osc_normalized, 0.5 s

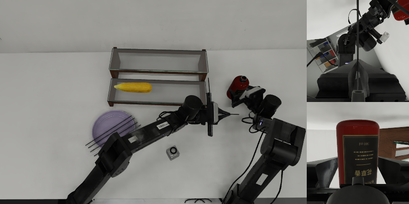R 509 -399 66, 89 41 -19, -42 91 0, 69. L 326 -290 162, 10 -98 -19, 90 0 43, 2. Camera -10 -7 906, 47 1 -88, -1 -100 -2

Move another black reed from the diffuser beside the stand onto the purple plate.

[0.000, 0.000, 0.000, 0.000, 0.000, 0.000, 0.36, -0.088, -0.046, 0.245, -0.014, 0.032, 0.007, 1.00]
